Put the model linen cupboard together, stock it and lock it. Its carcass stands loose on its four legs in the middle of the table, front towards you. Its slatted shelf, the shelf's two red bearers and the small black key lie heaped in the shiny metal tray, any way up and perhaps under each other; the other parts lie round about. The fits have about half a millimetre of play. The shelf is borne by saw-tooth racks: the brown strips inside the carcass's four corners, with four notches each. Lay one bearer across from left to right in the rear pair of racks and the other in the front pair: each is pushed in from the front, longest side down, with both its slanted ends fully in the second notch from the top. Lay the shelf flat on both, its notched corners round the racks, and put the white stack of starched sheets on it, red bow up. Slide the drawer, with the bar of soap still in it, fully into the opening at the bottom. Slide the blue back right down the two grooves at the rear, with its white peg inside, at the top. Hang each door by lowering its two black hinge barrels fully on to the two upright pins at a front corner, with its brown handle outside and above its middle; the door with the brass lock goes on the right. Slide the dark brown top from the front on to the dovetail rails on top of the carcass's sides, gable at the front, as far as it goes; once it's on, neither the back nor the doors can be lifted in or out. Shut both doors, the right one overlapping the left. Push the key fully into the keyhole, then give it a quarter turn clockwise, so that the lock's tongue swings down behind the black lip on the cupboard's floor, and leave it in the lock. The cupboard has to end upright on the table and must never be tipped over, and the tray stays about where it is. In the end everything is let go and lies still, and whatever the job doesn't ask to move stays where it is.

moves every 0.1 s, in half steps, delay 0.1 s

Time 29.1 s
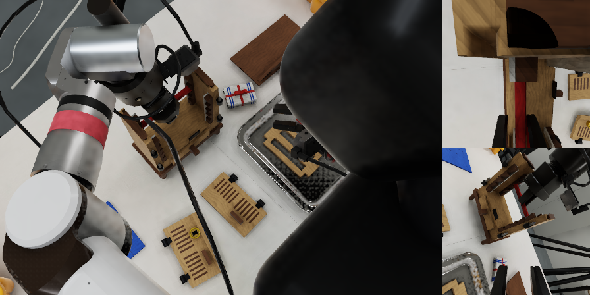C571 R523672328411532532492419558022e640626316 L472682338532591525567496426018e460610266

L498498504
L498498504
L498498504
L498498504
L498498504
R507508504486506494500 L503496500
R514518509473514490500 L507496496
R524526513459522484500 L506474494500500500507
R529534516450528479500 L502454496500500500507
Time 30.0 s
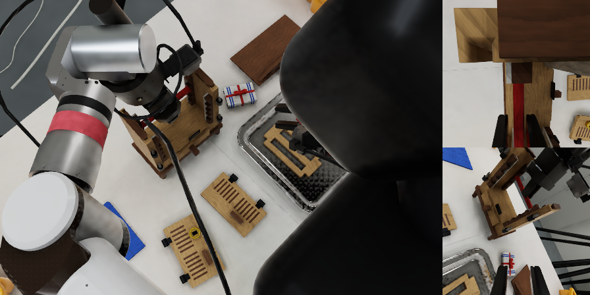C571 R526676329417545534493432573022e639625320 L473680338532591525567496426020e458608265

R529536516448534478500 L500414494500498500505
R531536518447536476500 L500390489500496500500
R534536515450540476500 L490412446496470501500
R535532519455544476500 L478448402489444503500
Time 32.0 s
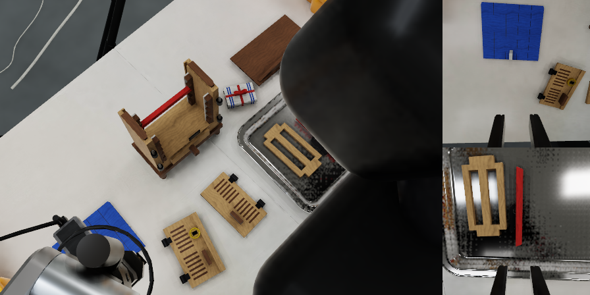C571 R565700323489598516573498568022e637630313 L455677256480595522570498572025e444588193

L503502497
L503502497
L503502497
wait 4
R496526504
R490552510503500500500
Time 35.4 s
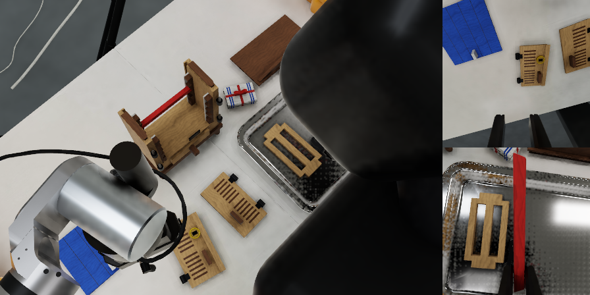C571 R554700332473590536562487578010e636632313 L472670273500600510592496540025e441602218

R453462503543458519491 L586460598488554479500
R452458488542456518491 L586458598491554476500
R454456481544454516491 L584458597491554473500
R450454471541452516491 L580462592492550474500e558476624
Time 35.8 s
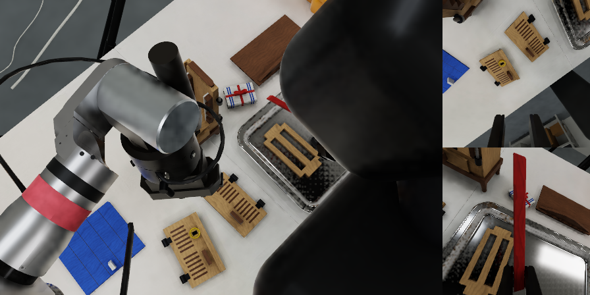C571 R543690333448569550540468586010e639628312 L489662292519598498598481502025e446606247

R447454465542452515491 L580464587493548473500e567466616
R441454459541450514491e499500501 L558470566496534482500
R437458455541450511491 L540480545497522489500
R434460458542450512491 L518490522499512493500
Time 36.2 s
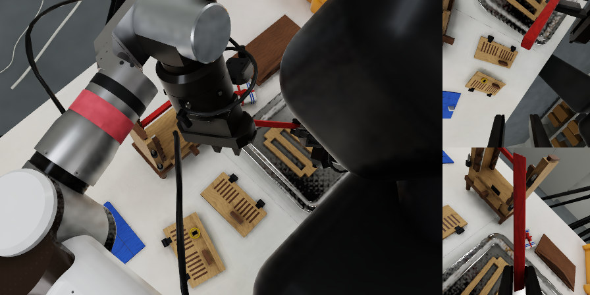C571 R531680326424547545514444582010e639627313 L503656307533594486590465475025e457602266

R429464458542448512491 L507496507e505470511
R429470460539448509491 Le496462504
R430470462539450509491 L494498503
R447478473530462508491 L497498503
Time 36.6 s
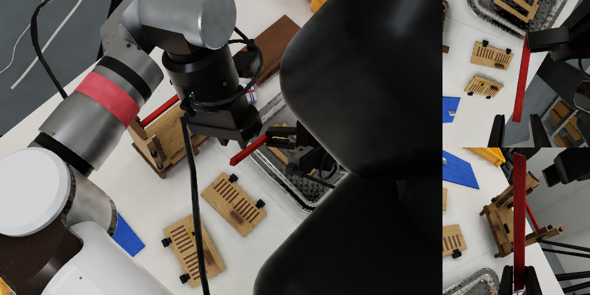C571 R516672316407528522490421560010e634630321 L505655309534593484589463473025e459598269

R462486481521474505491
R482496490510486502491 Le500476503
R494500497 Le500476503
L496498501
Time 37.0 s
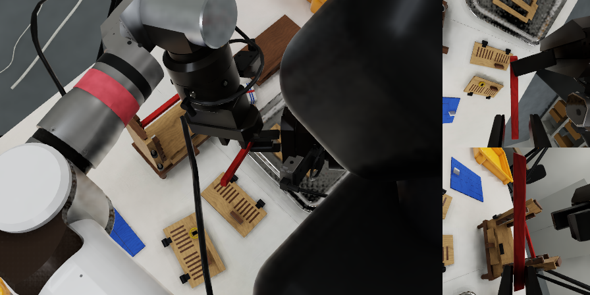C571 R511670314404524513486415552010e630631327 L505655309534593484588462472025e459596270

hold
hold
hold
hold
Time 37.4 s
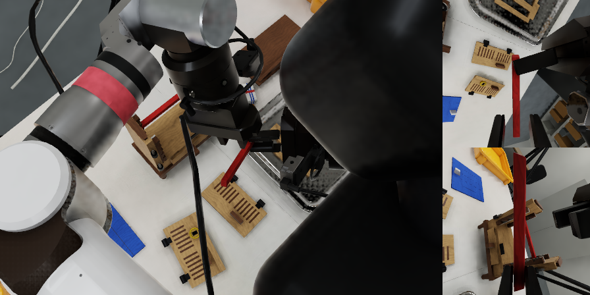C571 R511670314404524513486415551010e630631327 L505655309534593484589463472025e459595270

hold
hold
hold
hold
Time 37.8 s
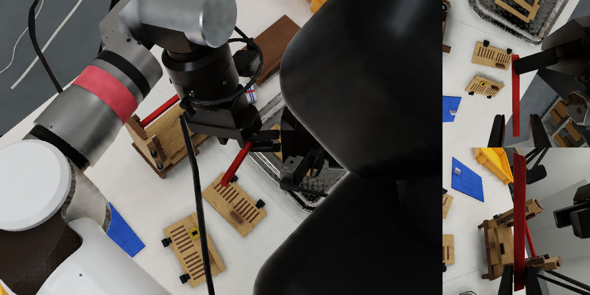C571 R511670314404524513486415551010e630631327 L505655309534593485589463473025e459595270

L503516494
L507534490500498500500
L509542486
L510538487
L507528490e500502500
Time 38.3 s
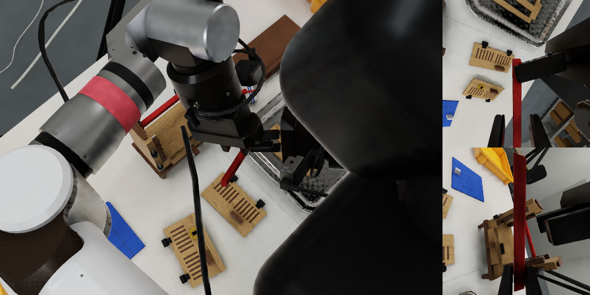C571 R511670314404524513486415551010e630631327 L506662307534593485589463473025e459597269

L507520493e501498501
L504514496
L504514496
L504512496499500501476
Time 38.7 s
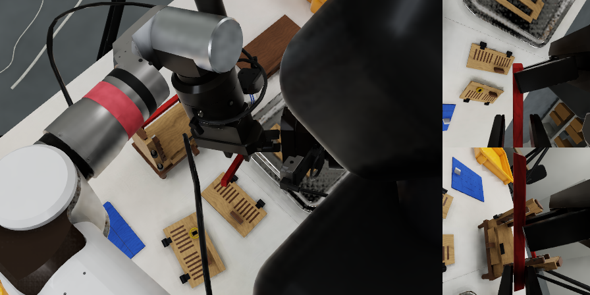C571 R511670314404524513486415551010e630631327 L507665307534593485589463473025e459598269

L503506497499500501476
L501502499500500500488
L501502499500500500491
L500502500500500500491
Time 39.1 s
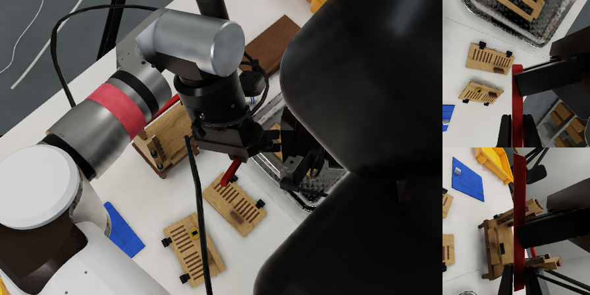C571 R511670314404525513485416551010e630631327 L508666306534593485589463473011e459599269

L500502500500500500491
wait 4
R499498499500502500514
R499498499500502500513
R499498499500500500511
hold
hold
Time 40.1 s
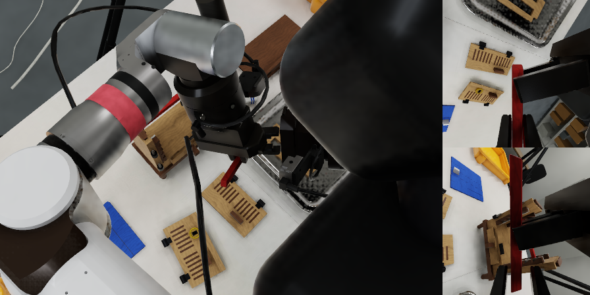C571 R511670314404524514486415551022e630632327 L508666306534593485589463473011e459599269

hold
hold
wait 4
R525496501 L500498500
R550490500 L499496501
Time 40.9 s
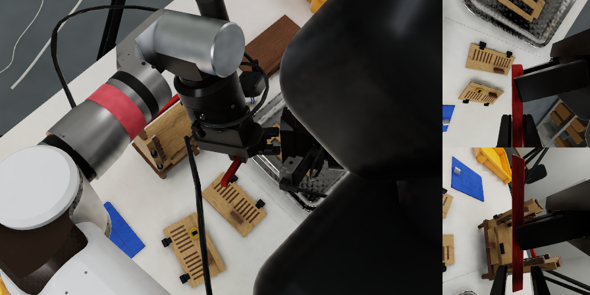C571 R511670314404524513486415551022e631631327 L508666306534593485589463473011e459599269

R557504537496518493500 L486506511513508502491
R551518573492534489500 L473518521525516503491
R534518573493530490500 L453532532541524505491
R520516556495522491500 L443542538552532505491
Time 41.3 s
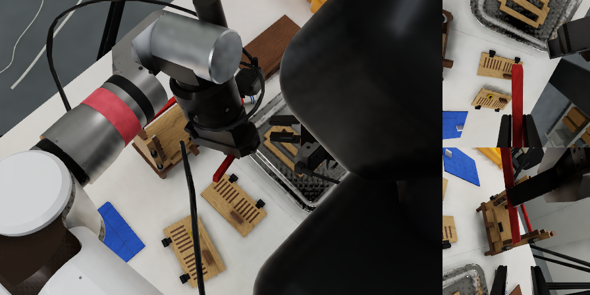C571 R521671322408530526489418556022e637625325 L504668310531595495587469461011e457599266

R506506530497512497500 L437544538552534505491
R501500510 L440544536549532505491
L451536530537520504491
L461530523523508503491
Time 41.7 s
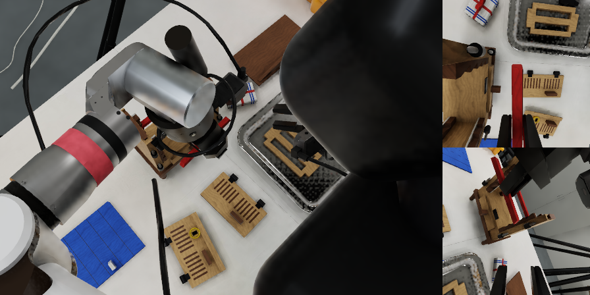C571 R523672328411532531492419559022e637624325 L492676319530593522575492434011e450601257

L471524522511500500491
L471522519504494502491e503524494
L484512512e503520497
L498504504
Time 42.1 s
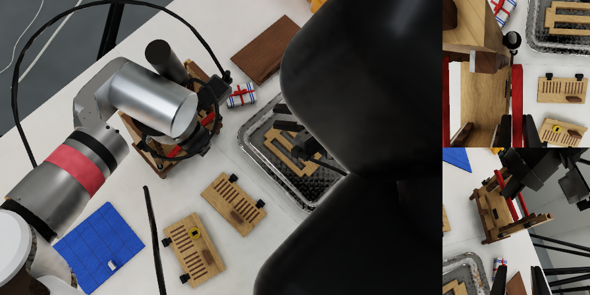C571 R523673328411532532492419559022e637624325 L486681323528591530575498434011e449604254

hold
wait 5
L496498504
L491498505
L489498508499498499491
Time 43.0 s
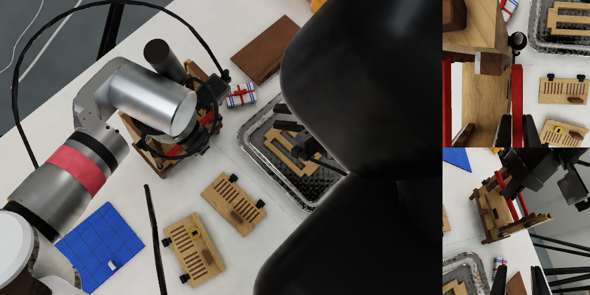C571 R523673328411532532492419559022e637624325 L485681323528591530575498434011e449605254

L488496511
L494496511499500501491
L501498507497502503491
L504500504496502504491
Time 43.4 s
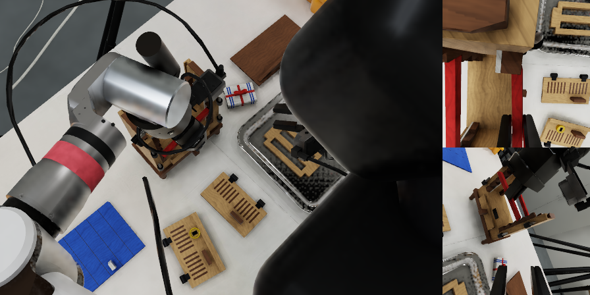C571 R523673328411532532492419559022e637624325 L484681325528592528575498434010e450605256

L501500504496502504491
L498500507499508501491
L497500508500514500491
L497500506503510497491
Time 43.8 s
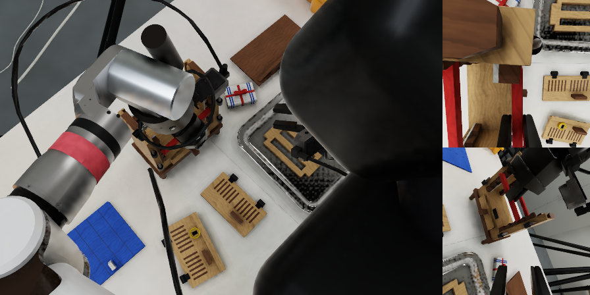C571 R523673328411532532492419559022e637624325 L484681326528593525572497431010e451605258

L498500504504504496491
L498502504506500494491
L498502504506500494491
L496498504503502497491
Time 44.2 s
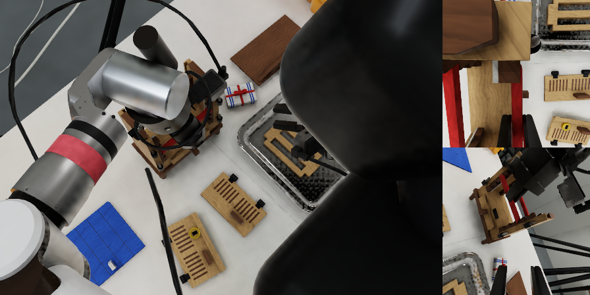C571 R523673328411532532492419559022e637624325 L483681326531591527569497428010e451606257

L494498506499504501491
L496498504
hold
hold
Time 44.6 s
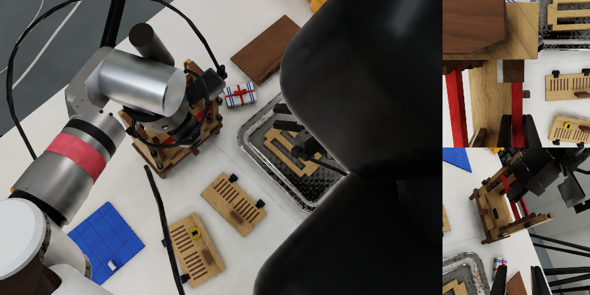C571 R523673328411532532492419559022e637624325 L483681327531591525568497427010e452606257

hold
L499498501500500500514
L499498501500500500507
L499500501501500501505
hold
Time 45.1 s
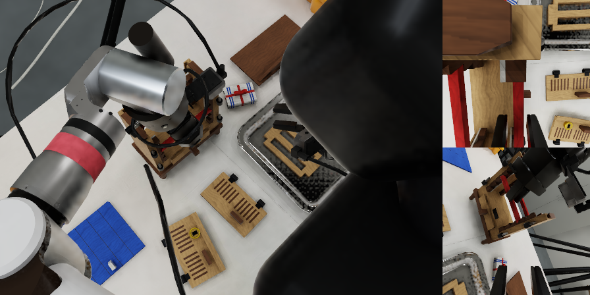C571 R523673328411532532492419559022e637624325 L483681327531592526568497427018e452606258

hold
hold
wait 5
L497500503
L494500506
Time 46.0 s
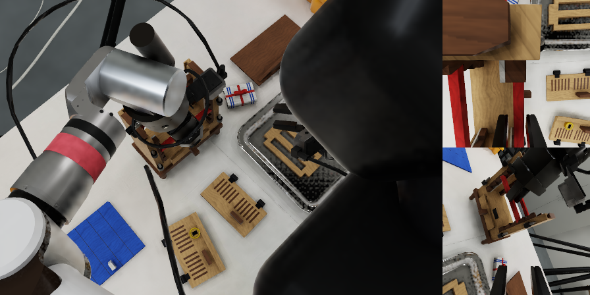C571 R523673328411532532492419559022e637624325 L483681327531592526568498427018e452606258

L494500508
L497498508
L498496507
L500496506
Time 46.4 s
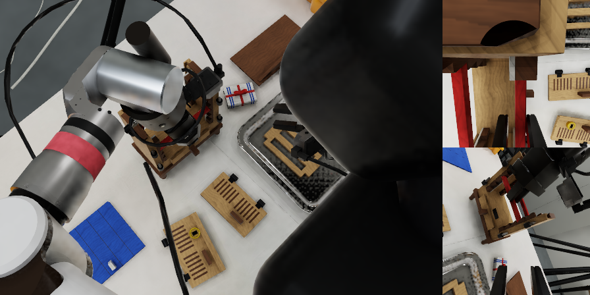C571 R523673328411532532492419559022e637625325 L481682328531592525568497427018e452606258

L500496506
L500496506
L500496506
L498496504
L498496504
L498496504
L498496504
L498496504
R498524513487506493500 L503496500
R497548525475512488500 L507496496
R494558534462522481500 L512476489501502499507
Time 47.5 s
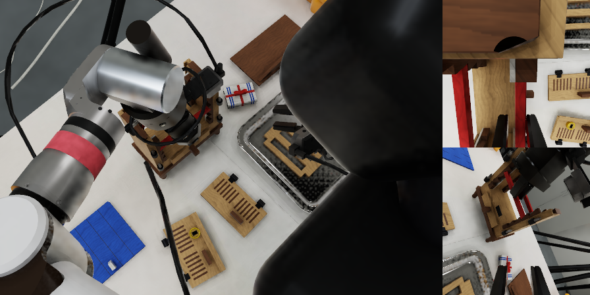C571 R523676329413537532491424564022e636625326 L482681328531592526568498427018e452605258

R495562535451528475500 L513458482499502499507
R495548524447534473500 L524454450497490500505
R500538517450538473500 L534460417496480501500
R504532504451540475500 L498484391490456501500
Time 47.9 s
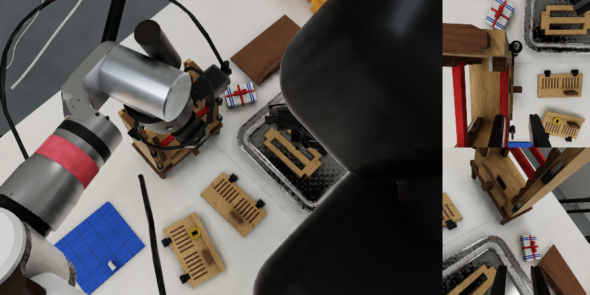C571 R524689335430564532497453588022e628629334 L486673322530591527572497431024e448602253

R508530503455544474500 L459502385484434501500e461498404
R514526495460548472500 L437516380482424501500e467506393
R520524486461552474500 L443514383484424501500
R530526479465554472500 L440514383489424503500
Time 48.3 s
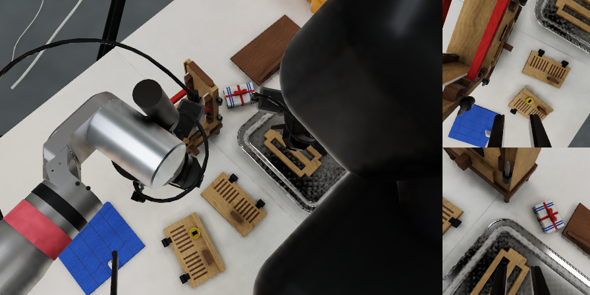C571 R527696335456586527523482596022e618636335 L478673300515594530596493473024e441599234

R537530475468554470500 L440512383490424504500
R540528470469554471500 L442512384493422504500
R542526468474554473500 L442512384496422504500
R534520475482540478500 L446512386497426503500e518466389
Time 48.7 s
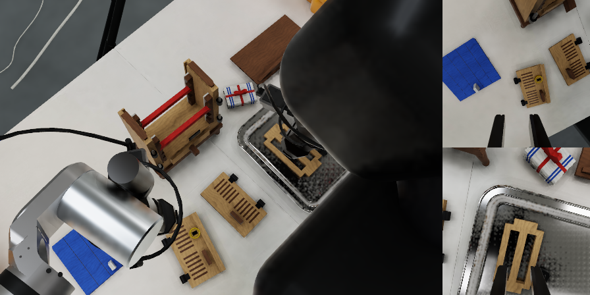C571 R536703330485597517557494582022e610644329 L466675277496596528595496530024e439594213

R524514479488528484500 L447510387497428503500e525462399
R513508490495514491500 L462510414499446501500
R502502496e494494517 L473508437499464501500
Re498492521 L491504467499482501500
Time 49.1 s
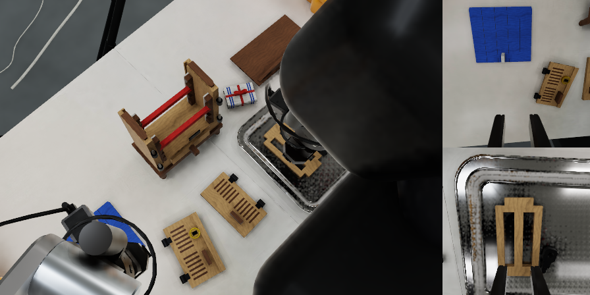C571 R540705326497599511570494571022e607648325 L455677258481596523571497570024e443587196

L500502483
L506502494
L504504493
L503504494
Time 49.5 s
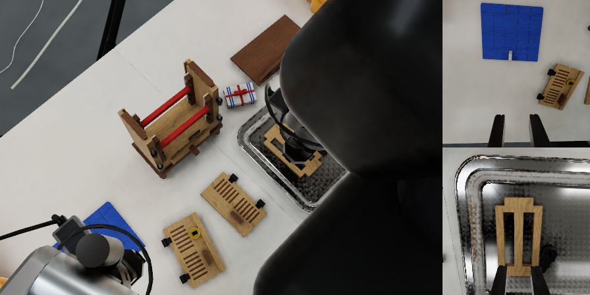C571 R540705326497599512570494571022e606647327 L455677257480596522569498572024e444586194

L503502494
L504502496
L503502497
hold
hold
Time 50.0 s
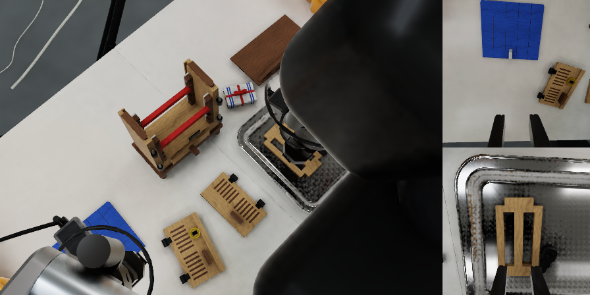C571 R540705326497599512570493572022e606647327 L455677256480596521569498572024e444586194

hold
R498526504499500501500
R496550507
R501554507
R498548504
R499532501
